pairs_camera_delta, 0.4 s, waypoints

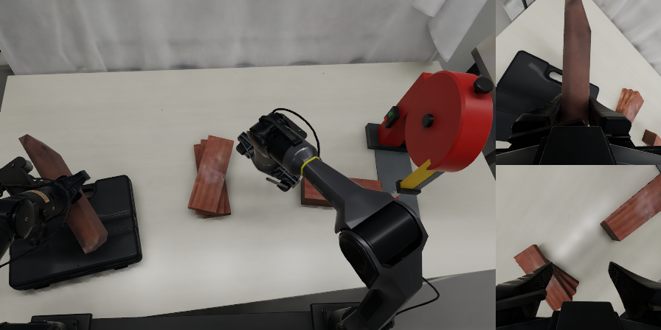R 47 7 829, 4 29 96, 73 65 -22, 99. L -377 61 726, -10 -7 99, 80 -60 4, 40. Camera 869, 10 -44 -89

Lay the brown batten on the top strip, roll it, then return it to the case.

R: position x=-99 y=-13 z=-5 rotation rx=+3.8 ry=-11.7 rz=-23.9 grip=+1 | L: position x=-14 y=+53 z=+17 rotation rx=-12.8 ry=-3.7 rz=+22.0 grip=-20
